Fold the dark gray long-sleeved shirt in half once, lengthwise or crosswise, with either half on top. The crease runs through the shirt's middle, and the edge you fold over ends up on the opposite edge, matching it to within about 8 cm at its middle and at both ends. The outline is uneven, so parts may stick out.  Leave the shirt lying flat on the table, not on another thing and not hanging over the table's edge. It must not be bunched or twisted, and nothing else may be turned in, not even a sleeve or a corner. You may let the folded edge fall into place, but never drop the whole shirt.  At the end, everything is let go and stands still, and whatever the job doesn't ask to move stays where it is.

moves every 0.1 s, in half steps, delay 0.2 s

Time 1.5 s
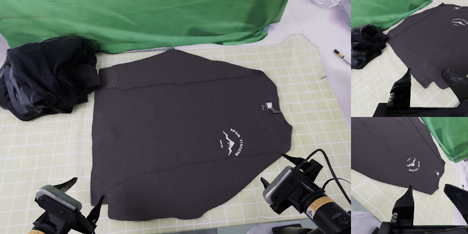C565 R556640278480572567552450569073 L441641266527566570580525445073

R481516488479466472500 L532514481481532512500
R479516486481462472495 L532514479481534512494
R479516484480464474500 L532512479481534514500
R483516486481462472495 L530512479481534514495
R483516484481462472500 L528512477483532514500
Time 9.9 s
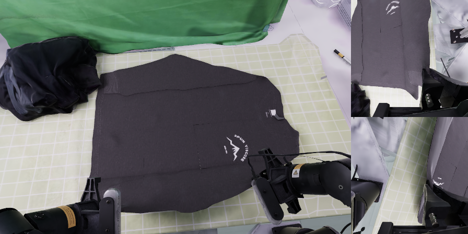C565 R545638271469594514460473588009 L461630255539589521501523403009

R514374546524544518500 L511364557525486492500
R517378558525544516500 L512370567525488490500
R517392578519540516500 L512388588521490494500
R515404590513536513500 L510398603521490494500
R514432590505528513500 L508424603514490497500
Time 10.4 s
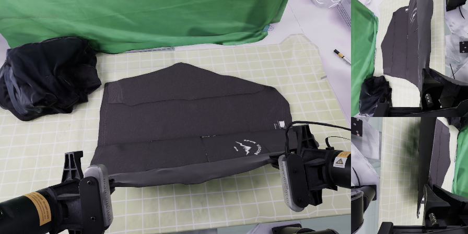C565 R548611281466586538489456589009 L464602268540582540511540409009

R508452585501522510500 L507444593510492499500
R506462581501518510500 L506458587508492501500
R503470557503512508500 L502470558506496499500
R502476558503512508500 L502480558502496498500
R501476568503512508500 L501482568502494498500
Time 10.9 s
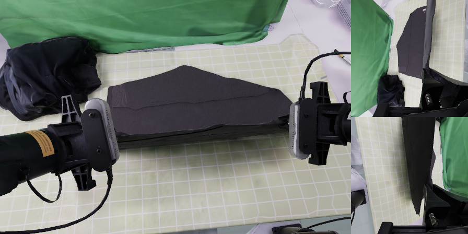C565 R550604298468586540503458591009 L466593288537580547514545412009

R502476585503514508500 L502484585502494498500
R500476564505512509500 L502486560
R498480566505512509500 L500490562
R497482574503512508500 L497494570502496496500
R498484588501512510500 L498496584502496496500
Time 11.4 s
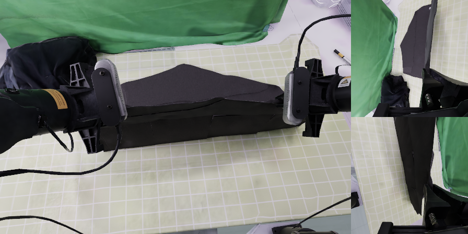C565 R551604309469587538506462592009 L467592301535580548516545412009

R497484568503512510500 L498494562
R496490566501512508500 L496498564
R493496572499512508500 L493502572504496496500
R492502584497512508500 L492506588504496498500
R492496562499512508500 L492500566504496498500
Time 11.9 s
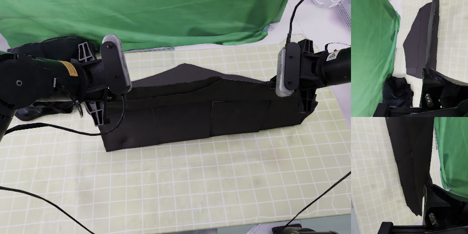C565 R551606324469588536508465593009 L467596314535581546518543411009

R490502557499514506500 L490504563
R490508559499514506500 L487510569502496496500
R489518571497516506500 L484518581502496496500
R491508555499514506500 L488508561502496496500
R491514555499516506500 L488512557502494496500
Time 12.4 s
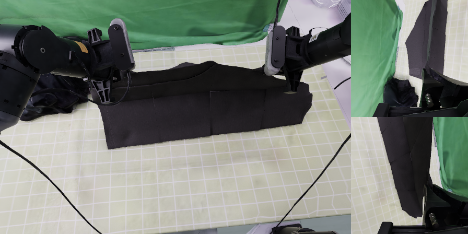C565 R550611335470589534509468594009 L466601327535583545518541411009

R490518557497518506500 L488516563502494496500
R490528567497520506500 L487526573502494496500
R491516551499518506500 L489514555503494494500
R491518551502520504500 L489514553505494494500
R491522553502522504500 L488516559507492495500
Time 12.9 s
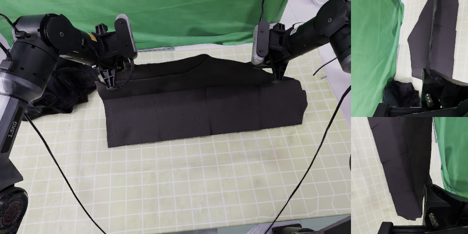C565 R549620347472591530512472595009 L464612340534585541518537409009

R490532563500524502500 L489526571506490497500
R493518552502522504500 L490510557508492497500
R493518552504524502500 L490510559508492497500
R493520554504524500500 L490512563510490497500
R492526560504526498500 L489518569510490497500
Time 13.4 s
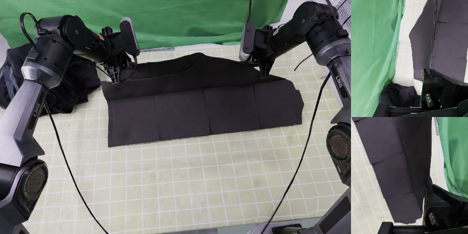C565 R548629355476593528517475595009 L463622349532586539520535408009

R493518550504522500500 L491508555510490497500
R494512544506522501500 L489502549510492497500
R494506542506520499500 L490496543508492499500
R494508540506520499500 L492502539506492497500
R495506536506518499500 L493502533504490496500
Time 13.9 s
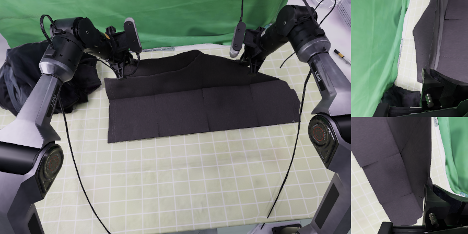C565 R546636362482594528523476594009 L462629358531586542521537409009

R495502530506514499500 L494502526502492496500
R496498526506512501500 L492502521502492496500
R494496524506512501500 L490502519502492498500
R494498520504512500500 L490504519502492498500
R494500518504512500500 L490508521500492498500
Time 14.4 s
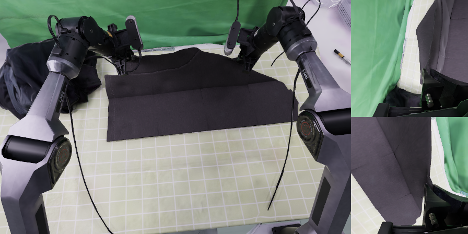C565 R546640367486595530528475593009 L461632363530585544522538410009

R494502518502512500500 L490510521500492498500
R495498514504510502500 L491508515500492498500
R495496510504508502500 L491506511500494498500
R495494508504508504500 L491504507500494498500
R495494508504508504500 L491504507500494498500
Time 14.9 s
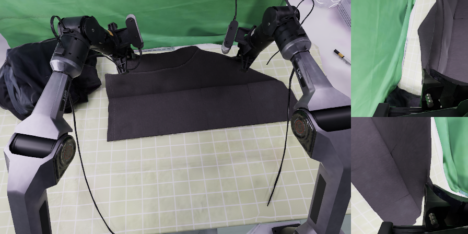C565 R546641369489595530529474592009 L461633365530584545523539411009

R495494508504508504500 L491504507500494500500
R495494508504508502500 L491504507500494500500
R497496508504508502500 L491504507500494498500
R497494508504506502500 L491504507500494498500
R495496506502506504500 L491504507
R495494506502506504500 L491504507
R497496506502506502500 L491504507
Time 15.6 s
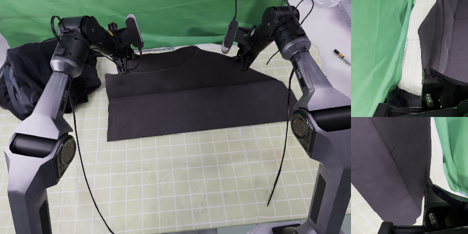C565 R546641369489595530530474592009 L461633365530584545524539411009

R497494506502506502500 L491504505
R497494506502506502500 L491504505
R498494504502506504500 L491504505
R496494504504506504500 L491504505
R497480512508506505514 L491488513504494500514
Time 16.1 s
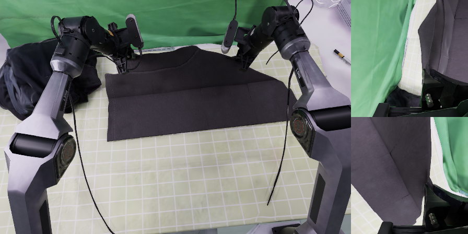C565 R546642369489595530530474592009 L461633366530584545524539411009

R496464520514506503509 L490474519510494501510
R496434520524504504516 L490444519518496500517
R494408520532502505511 L494412516528498501511
R497384494536500505527 L499384492534498501526
R501372468536500503521 L501366466536500501521
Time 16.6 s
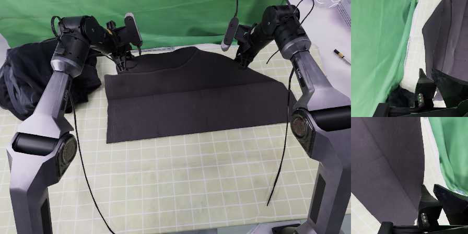C565 R546639371489593535533470590026 L460632368528583548525542413026

R504392442528500503520 L506380440530500501521
R504414432522498502511 L507400430524500500511
R505434430518498502506 L507422428520500500505
R503452452514498501500 L503442450514500499500
R502460458512500501500 L502450456512498499500
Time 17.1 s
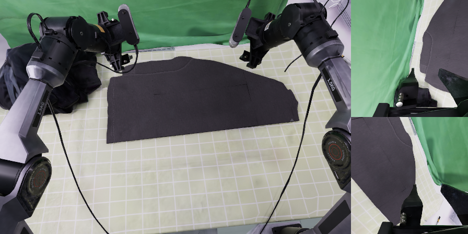C565 R547622360487586549534457584060 L461615357527576560524555420059

R502466460510500501500 L502458458510498499500
R502468460510500501500 L502460458510498499500
R501468466510500501500 L501460464510498497500
R500470474510500501500 L501460472510498497500
R502472478508500501500 L500462476510498497500
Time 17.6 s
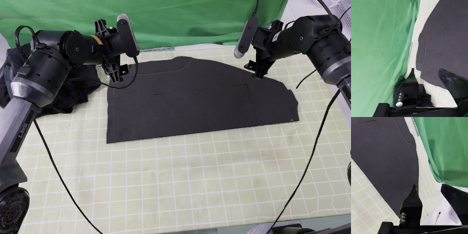C565 R547619352487585551534456583060 L461613349526575561523556421059

R502474482508500501500 L500464480510498497500
R502474482508500501500 L500464482508498497500
R500474482508500501500 L500464482508498497500
R500474484508500501500 L500464482508498497500
R499476488508500501500 L501466486508498497500
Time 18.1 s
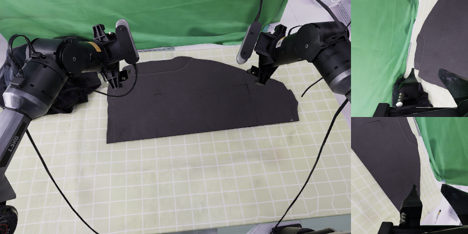C565 R547618347487585551533455583060 L462611344527574562524557421059

R501478494508500501500 L501468492508498497500
R500478498508500503500 L498468498508498497500
R500478500508500503500 L498468498508498497500
R500478502508500501500 L498468500508498499500
R500478502508500501500 L498468500508498499500
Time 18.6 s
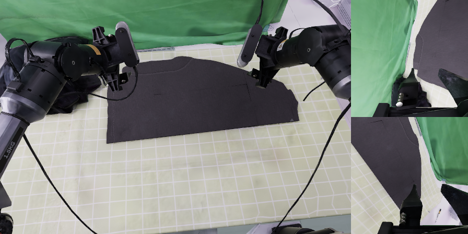C565 R547617345487585551533455583060 L462611342527574562524557421059

R500478502508500501500 L498468500508498497500
R500478502508500503500 L498468498508498497500
R500478502508500503500 L498468498508498497500
R500478502508500501500 L500468500508498497500
R500478502508500501500 L500468500508498497500
R500478502508500501500 L498468500508498497500
R500478502508500503500 L498468500508498497500
R500478500508500503500 L498468500508498497500
R500478502508500501500 L498468500508498497500
R500478502508500501500 L498468500508498497500
R502478502508500501500 L498468500508498497500
R500478502508500503500 L500472500508500497500
R500478500508500503500 L500482500
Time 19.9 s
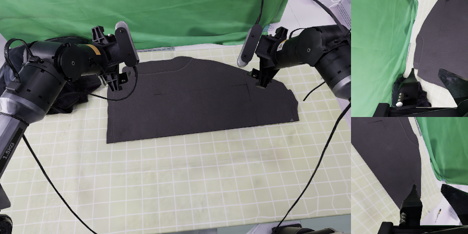C565 R547617345487585551533455583060 L462610342526574562524558422059

R500478502508500501500 L500490500
R500478500508500501500
R500478500508500501500
R500478502508500503500
R500476502508500503500
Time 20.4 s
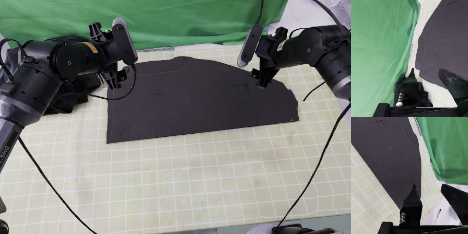C565 R547618345487585551533455583060 L462607342527571565525560424059

done
